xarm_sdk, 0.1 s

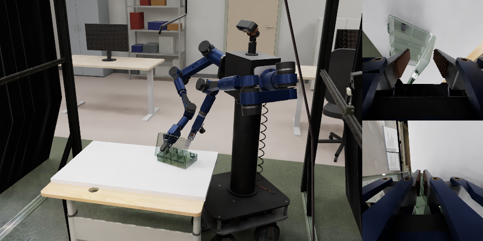R 455 -78 39, 72 61 -34, -22 -27 -94, 5. L 372 120 148, 34 -21 -91, 52 86 -1, 45. Camera 980 1676 882, -32 -88 -34, -94 34 0
right.set_servo_cartesian([454.5, -78.3, 39.1, -109.9, -3.3, -48.7])
right.set_gripper_position(56)
left.set_servo_cartesian([372.1, 120.1, 148.2, -179.6, 23.8, 149.0])
left.set_gripper_position(508)

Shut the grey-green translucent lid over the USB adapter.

right.set_servo_cartesian([452.1, -77.3, 38.2, -110.1, -3.0, -48.5])
right.set_gripper_position(0)
left.set_servo_cartesian([363.1, 117.8, 138.5, -179.7, 23.6, 148.6])
left.set_gripper_position(513)
